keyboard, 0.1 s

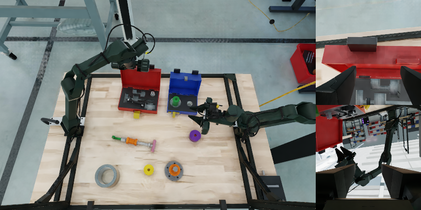R 169 822 353, -97 8 24, -25 -19 -95, 45. L -129 812 609, 2 92 39, 100 2 -9, 51. Camera 1007, 1 90 43, 100 -1 0

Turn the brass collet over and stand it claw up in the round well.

R> a19 f10 w3 i3 e2 x5 L> d16 f16 s12 k1 q1 j1 x5
